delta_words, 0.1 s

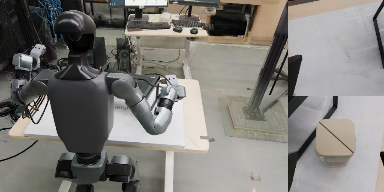R 116 657 843, -14 67 73, 99 3 16, 81. L -463 572 974, 37 59 72, 90 -2 -44, 82. Camera 830, 0 61 79, 100 0 0

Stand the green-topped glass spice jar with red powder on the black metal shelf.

R left 2 down 8 away 6 ccw 1 open 1 L right 0
